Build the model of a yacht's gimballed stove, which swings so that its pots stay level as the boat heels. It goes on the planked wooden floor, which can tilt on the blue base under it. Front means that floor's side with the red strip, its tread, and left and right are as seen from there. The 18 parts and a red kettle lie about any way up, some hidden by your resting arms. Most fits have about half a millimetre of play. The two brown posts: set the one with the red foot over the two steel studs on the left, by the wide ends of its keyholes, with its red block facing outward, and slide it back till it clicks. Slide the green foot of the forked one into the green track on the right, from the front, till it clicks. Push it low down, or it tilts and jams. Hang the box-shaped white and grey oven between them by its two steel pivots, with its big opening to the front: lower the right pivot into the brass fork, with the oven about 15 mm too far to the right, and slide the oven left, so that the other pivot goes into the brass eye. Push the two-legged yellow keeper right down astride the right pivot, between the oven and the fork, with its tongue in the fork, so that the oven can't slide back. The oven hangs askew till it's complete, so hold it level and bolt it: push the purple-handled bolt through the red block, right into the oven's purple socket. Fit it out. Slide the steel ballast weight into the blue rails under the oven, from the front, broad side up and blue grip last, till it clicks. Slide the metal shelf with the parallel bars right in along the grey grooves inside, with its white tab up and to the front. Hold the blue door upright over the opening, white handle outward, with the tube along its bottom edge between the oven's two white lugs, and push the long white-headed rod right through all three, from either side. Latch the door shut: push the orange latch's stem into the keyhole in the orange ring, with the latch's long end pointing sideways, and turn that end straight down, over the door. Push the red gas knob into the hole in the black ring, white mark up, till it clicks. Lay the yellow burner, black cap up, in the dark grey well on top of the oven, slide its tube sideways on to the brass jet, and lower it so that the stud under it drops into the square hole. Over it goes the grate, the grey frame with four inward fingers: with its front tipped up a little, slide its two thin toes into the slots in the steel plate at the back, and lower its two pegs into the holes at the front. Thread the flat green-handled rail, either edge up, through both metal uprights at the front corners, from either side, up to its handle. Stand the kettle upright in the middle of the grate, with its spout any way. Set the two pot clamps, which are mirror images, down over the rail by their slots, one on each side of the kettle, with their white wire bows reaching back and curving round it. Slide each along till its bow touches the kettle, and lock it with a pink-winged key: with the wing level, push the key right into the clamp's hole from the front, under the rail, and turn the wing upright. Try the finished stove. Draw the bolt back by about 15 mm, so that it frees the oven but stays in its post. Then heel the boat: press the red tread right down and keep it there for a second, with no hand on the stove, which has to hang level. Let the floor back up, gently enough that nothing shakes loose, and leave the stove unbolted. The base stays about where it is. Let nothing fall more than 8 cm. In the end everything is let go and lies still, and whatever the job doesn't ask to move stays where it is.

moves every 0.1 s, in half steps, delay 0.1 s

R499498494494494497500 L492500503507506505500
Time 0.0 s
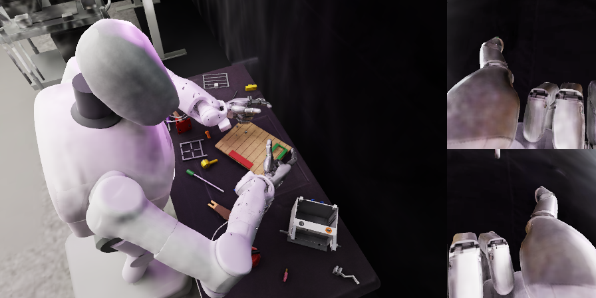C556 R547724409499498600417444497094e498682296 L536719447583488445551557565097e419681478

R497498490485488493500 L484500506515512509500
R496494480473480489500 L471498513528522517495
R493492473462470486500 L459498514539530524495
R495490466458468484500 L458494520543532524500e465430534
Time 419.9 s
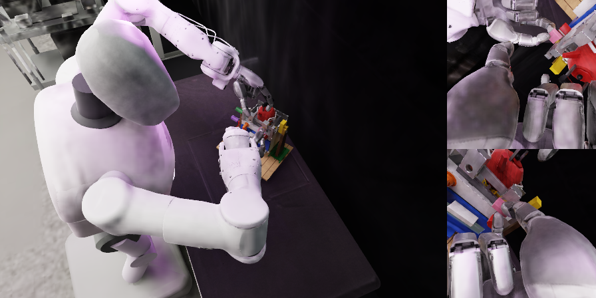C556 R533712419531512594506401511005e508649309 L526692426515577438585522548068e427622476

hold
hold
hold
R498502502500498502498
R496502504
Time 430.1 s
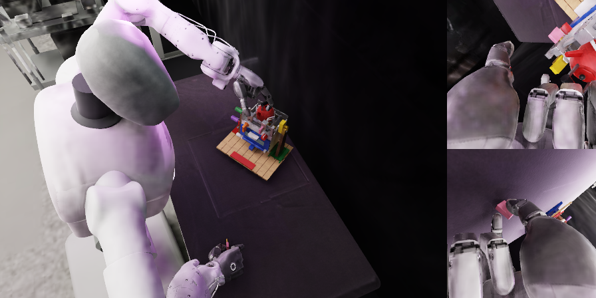C556 R501760329495584554401488510016e469655256 L526692426515577438585522548068e427622476

hold
hold
hold
R500500500500500500484
R500500500500500500484
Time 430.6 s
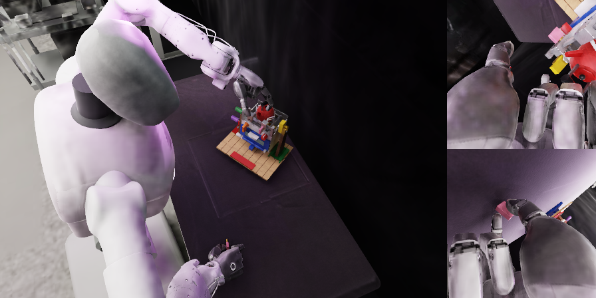C556 R501760329495584554401488510010e469656256 L526692426515577438585522548068e427622476

hold
hold
hold
R500496500
R500490500
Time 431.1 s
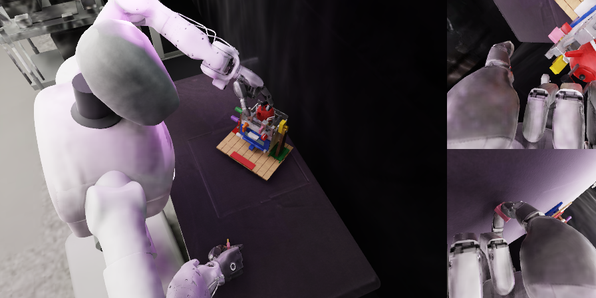C556 R501760329495584554401488510004e469654256 L526692426515577438585522548068e427622476

R500480500
R500474500
R500466500
R500460500
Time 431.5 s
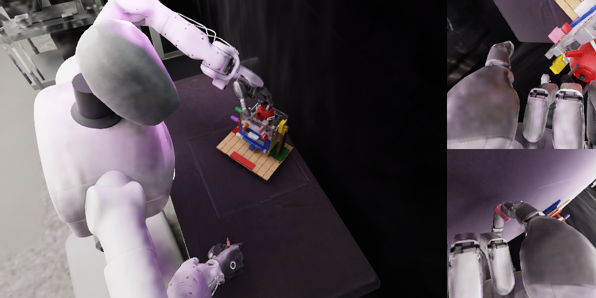C556 R501755329495584554401488510004e471650257 L526692426515577438585522548068e427622476

R502476498e500474502
R502494498e491496495
hold
hold
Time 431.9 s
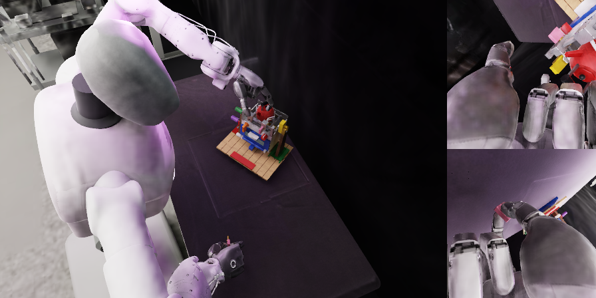C556 R501751329495584554401488510004e472645258 L526692426515577438585522548068e427622476

hold
R502494518503504508499 L494492505499504492500
R503486536506510516499 L491482507497508486500
R509470567513518527499 L483480514494516475500
R513460591520524538499 L476484520490524463500
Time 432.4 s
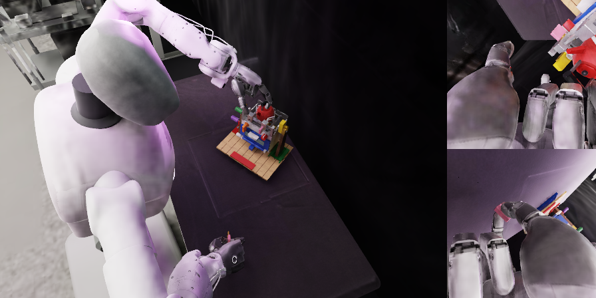C556 R501749334491582557404478515004e471647257 L524689427518575436589516543068e424624478

R514456599522526542499 L472506523488524461500
R512458599520526542499 L472524521488524461500
R512458601520526540499 L472546521488524461500
R512456603522526540499 L474562521490524463500
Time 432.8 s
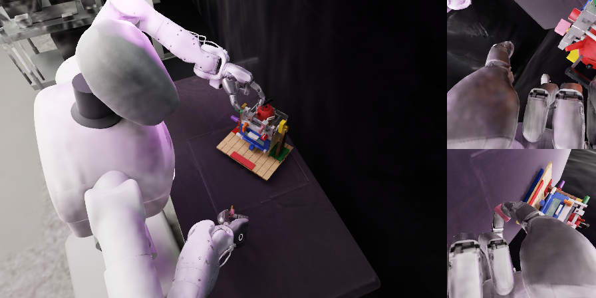C556 R504740355480568571420447528004e469659257 L519692431525562426596491525068e418633484

R512454603522526542499 L481554514494518475500
R514454603522526542499e588508554 L489538507496510484500e497560508
R521448611523530548499e609488570 L494518503497504492500e487546509
R522442626523534554499e610496582 L496506504
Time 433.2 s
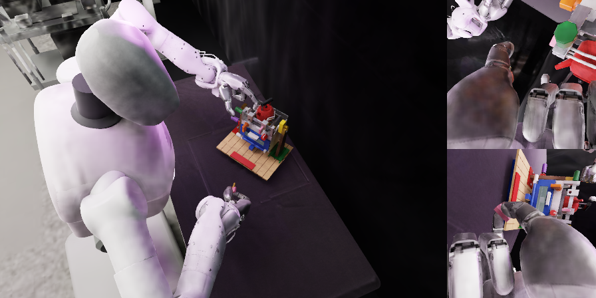C556 R506733373477551583441425530004e474673263 L515701434527554420596475515068e419645486

R523438636524536558499e603508593
R521440633523532554499e583520594
R513450613520526544499 Le488518505
R512458601520526542499 Le486522505
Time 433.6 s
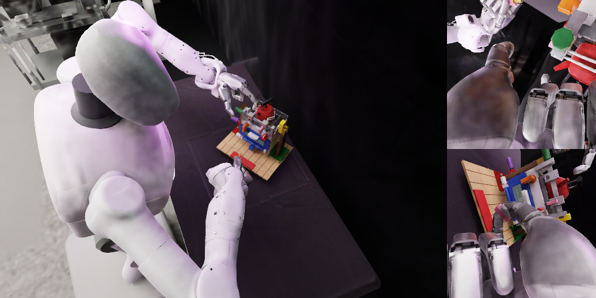C556 R510722398483528595481405525004e490676279 L515701434527554420596474515068e418647486

R510458600520526542499
R510458600520526542499e528530582
R520472586513518527499e531506575
R533486573505508512499 Le486522503
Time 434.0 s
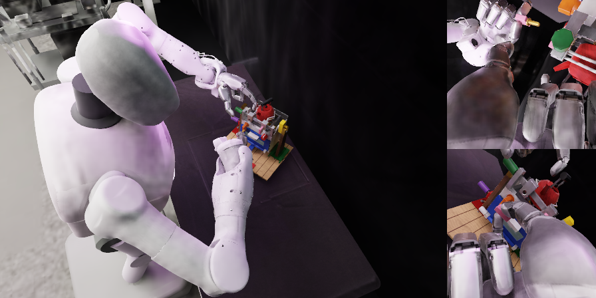C556 R513714419496511599515402511004e496684294 L515701434527554420596475515068e417649487

R520494540503502506499 Le488520503
R503496512
hold
hold
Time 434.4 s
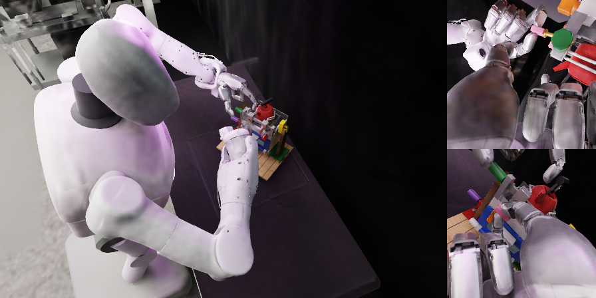C556 R516712426497509600519402509004e499684302 L515702434527554420596475515068e416651487

hold
hold
hold
hold
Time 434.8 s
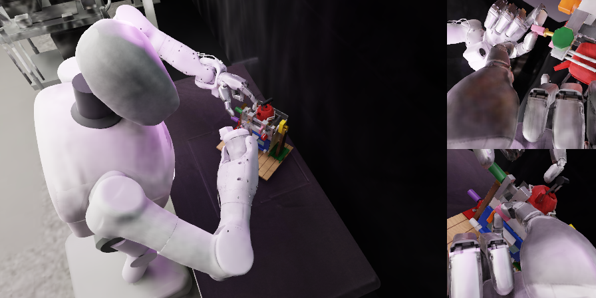C556 R516712426497509600519402509004e499684302 L515701434527554420596474515068e415651487

hold
R498500502507506493499
R496500504517512488499
R496504502511508493499
Re502496498
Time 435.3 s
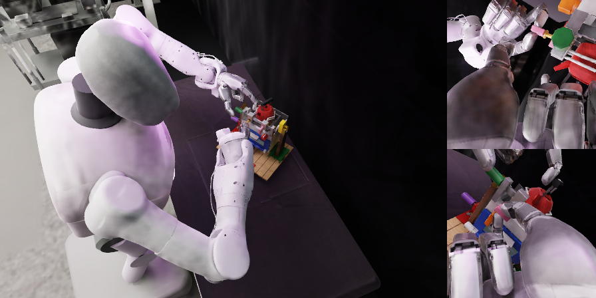C556 R516712426503502600514401502004e497688301 L515701434527554420596474515068e415651487

Re506488499
hold
hold
hold
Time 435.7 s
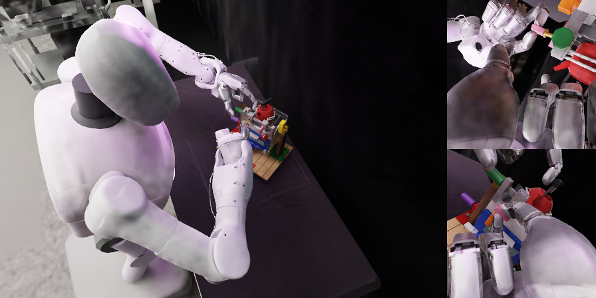C556 R516712427503501600514401501004e497687301 L515701434527554420596475515068e415651487

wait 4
R502500500
R504500500500498502499
R504500504
R505500506
